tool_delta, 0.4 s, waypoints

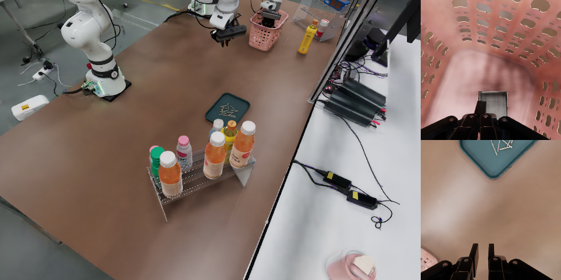R 105 597 1004, 8 93 35, -95 18 -25, 16. L 420 838 1507, -12 96 -25, -98 -7 20, 1. Camera 884, 5 81 59, 100 -6 0

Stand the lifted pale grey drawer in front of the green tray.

R419419574512459551501 L499500398500499500499
